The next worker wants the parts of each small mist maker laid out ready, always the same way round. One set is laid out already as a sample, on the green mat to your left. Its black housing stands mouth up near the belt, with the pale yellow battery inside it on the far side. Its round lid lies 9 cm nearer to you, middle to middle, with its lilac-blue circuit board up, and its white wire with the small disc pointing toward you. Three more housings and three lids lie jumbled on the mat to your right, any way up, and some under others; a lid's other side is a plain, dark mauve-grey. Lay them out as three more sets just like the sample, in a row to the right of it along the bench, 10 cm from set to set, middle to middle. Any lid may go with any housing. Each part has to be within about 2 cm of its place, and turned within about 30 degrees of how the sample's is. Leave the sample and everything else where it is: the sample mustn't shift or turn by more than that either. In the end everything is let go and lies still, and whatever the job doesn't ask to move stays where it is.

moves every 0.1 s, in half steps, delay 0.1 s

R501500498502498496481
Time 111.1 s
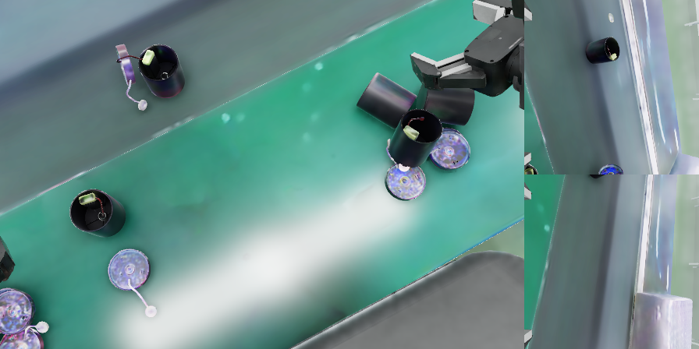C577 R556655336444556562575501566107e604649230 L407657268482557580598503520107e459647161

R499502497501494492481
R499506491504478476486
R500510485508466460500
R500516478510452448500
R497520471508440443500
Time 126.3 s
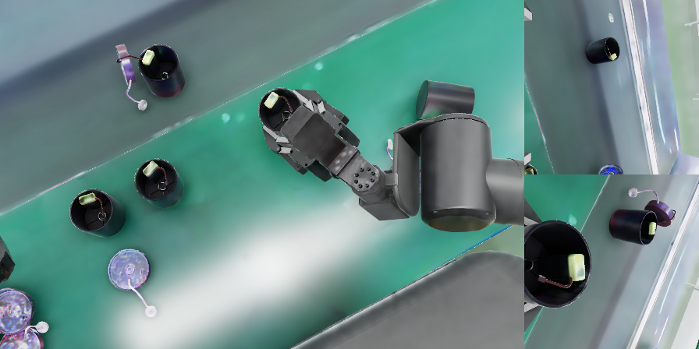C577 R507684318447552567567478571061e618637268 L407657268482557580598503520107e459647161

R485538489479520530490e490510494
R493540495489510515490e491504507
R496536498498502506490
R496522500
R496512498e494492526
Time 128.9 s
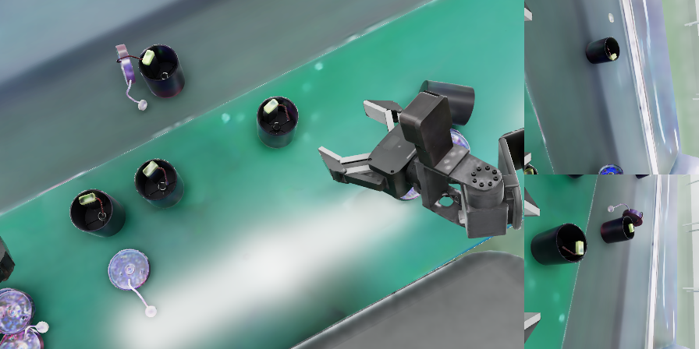C577 R529670307432551553565508576087e638598279 L407657268482557580598503520107e459647161

R638520539491470501500
R638522537491470501500
R636520536490468503500
R636520538490468503500e508490481
R631522538492470503500e507516488
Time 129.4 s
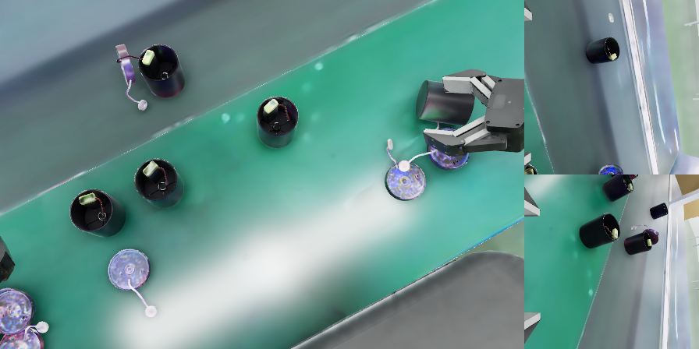C577 R562672315417550522536520591087e643576276 L407657268482557580598503520107e459647161

R623518544496472505500
R595528532497478503500
R570538524497486503500
R535538510497492501500
R516536504
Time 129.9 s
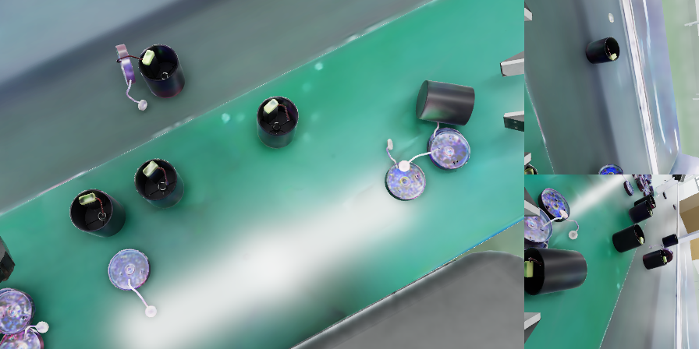C577 R586678322412547502516525595087e643584276 L407657268482557580598503520107e459647161

R503524497
R502518496
R502510496
R500504496
R499502497
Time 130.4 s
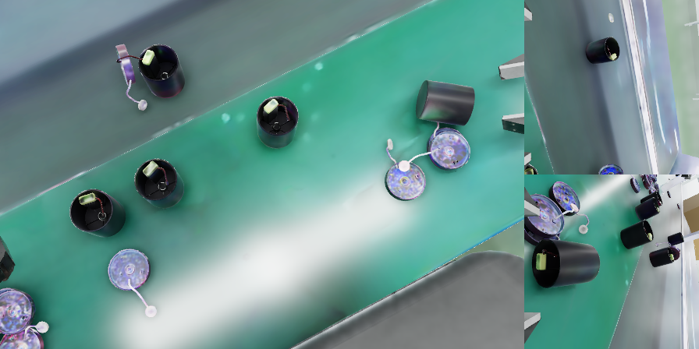C577 R587682322412548502515525596087e642589278 L407657268482557580598503520107e459647161

R501502498
R501504498
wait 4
R487506499
R474514500
R456520502
R445524503
R445520501
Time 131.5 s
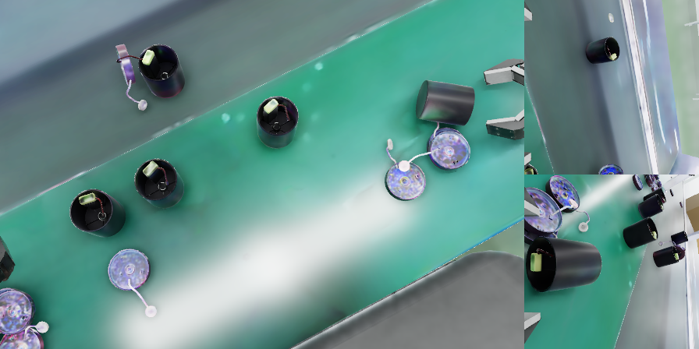C577 R582687322413548501516526595087e641591278 L407657268482557580598503520107e459647161

R452518502
R468512504501500503487
R479504504501500503487
R492500503500500500463
R497498503500500500470
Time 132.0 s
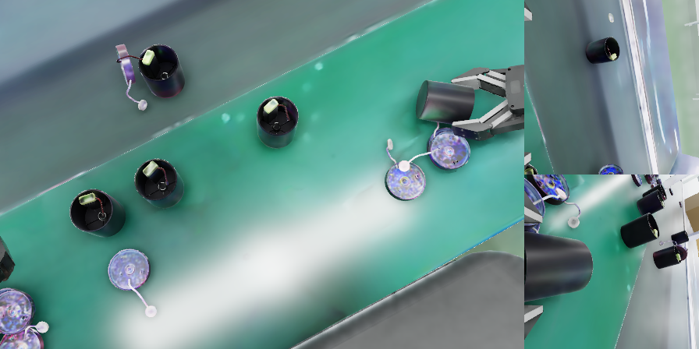C577 R573691322412548501515526595071e639596280 L407657268482557580598503520107e459647161

R497498503502500501481
R497498503502500501487
R497498501500500500487
R499498502500500500487
hold
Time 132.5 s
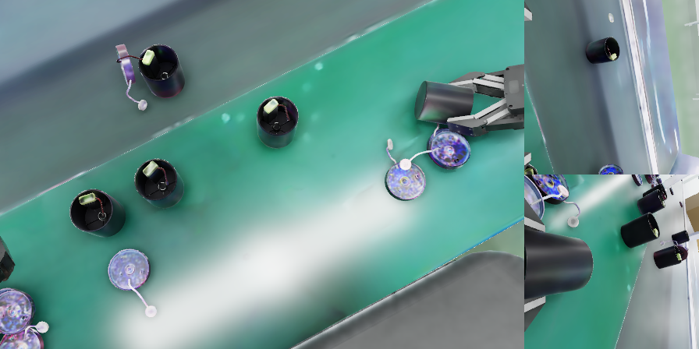C577 R573691322412548501515526595061e639595280 L407657268482557580598503520107e459647161

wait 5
R500478500
R500456500
R497428503504500500490
R491410501
R467414495524490495490
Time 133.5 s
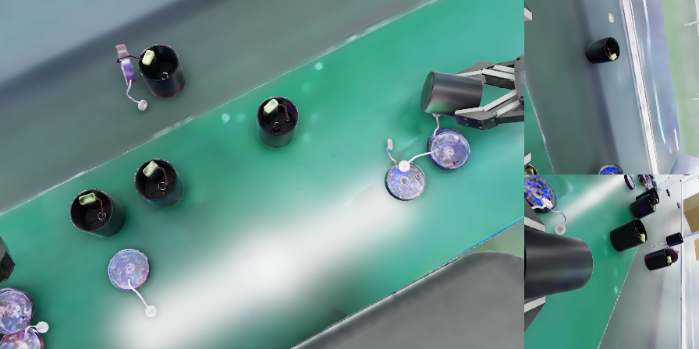C577 R573680322412548502515525596061e642587278 L407657268482557580598503520107e459647161

R445426491544484488490
R418450484560474481490
R402470480571468475490
R392474478571462473490
R392474478570460470490
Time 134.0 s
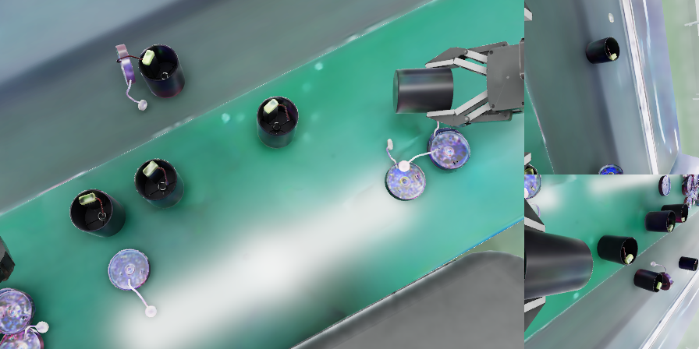C577 R556668319422561511494474596061e643576275 L407657268482557580598503520107e459647161

R389472481569458470490e497528514
R385472475565454468490e488554530
R383470474563450467490
R384472472559448466490
R384474472554448462490
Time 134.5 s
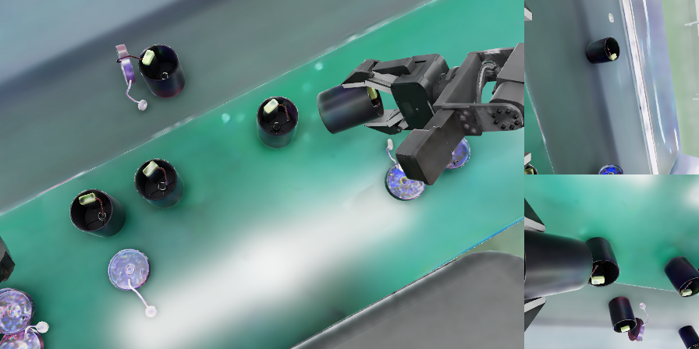C577 R530664314439575524442437552061e638586282 L407657268482557580598503520107e459647161

R387476471551448460490
R385480470549444459490
R388484474546442456490
R390502479543442453490
R388518482541442452490e324500582
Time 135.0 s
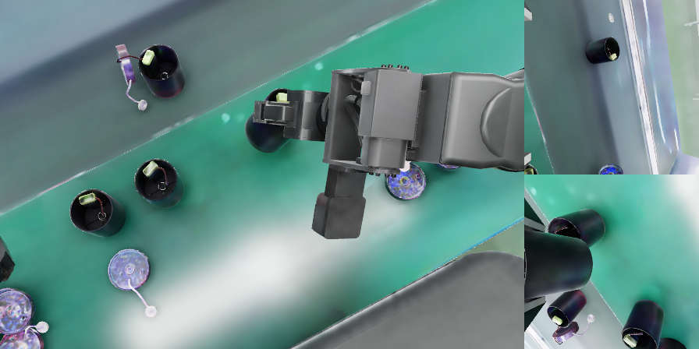C577 R503660308458584535409461486061e611609301 L407657268482557580598503520107e459647161

R403544484533448455490e337484561
R418560488529454460490
R451572493517472474490
R476574496507486488490
R495568496502496494490
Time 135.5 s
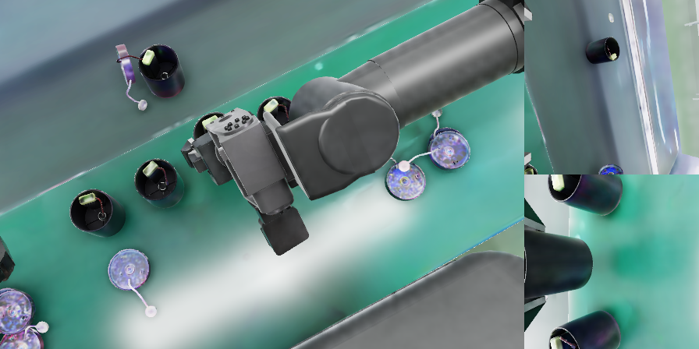C577 R484674305471586543415498447061e578610312 L407657268482557580598503520107e459647161

R500558494
R500540494e491506496
R500526494e491500501
R499510497
hold
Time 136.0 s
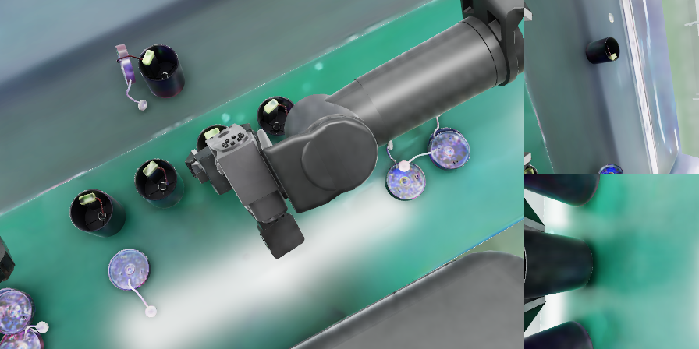C577 R484684304473586543416500446061e576613311 L407657268482557580598503520107e459647161

hold
hold
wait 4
R500500500500500500518
R500500500500500500518
R503486493500500500514
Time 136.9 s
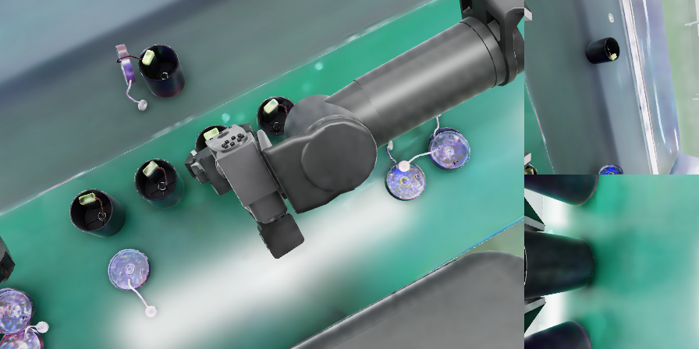C577 R483685304473586543416500446068e576613311 L407657268482557580598503520107e459647161

R508472486
R519458480497502501511
R531450478496506500510
R558462485488520502507
R582478495483534506500
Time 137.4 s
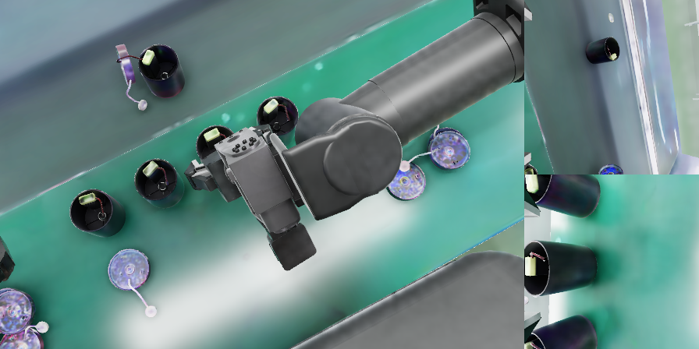C577 R489676300474587542414498450086e581611311 L407657268482557580598503520107e459647161

R613496499476548505500
R628504498474554506500e614486475
R636506499474558505500e614474469
R638504500476560501500
R636504499477560499500
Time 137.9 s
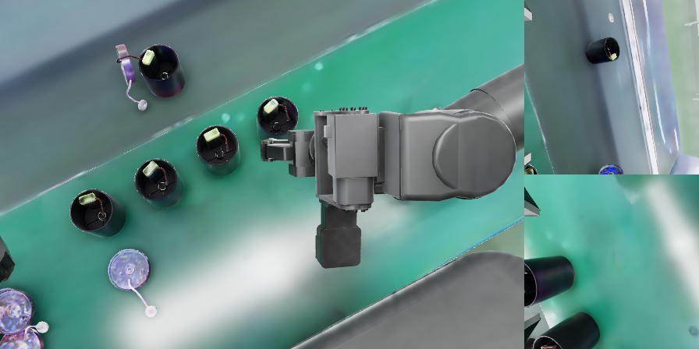C577 R518674301486594533401487496087e606608305 L407657268482557580598503520107e459647161

R636504499478562500500
R636504501483562500500
R636502501484562496500
R634504501485562494500
R628508503489560495500
